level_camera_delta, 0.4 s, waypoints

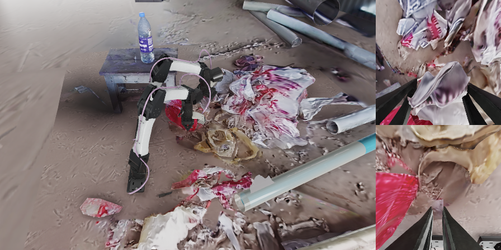R -5 983 1071, 1 100 1, 1 1 -100, 15. L 109 955 1318, 8 94 33, 85 10 -52, 74. Camera 1075, 0 67 74, 100 1 0

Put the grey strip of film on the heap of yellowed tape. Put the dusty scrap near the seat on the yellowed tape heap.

R589510461496518503485 L500500500500500500478
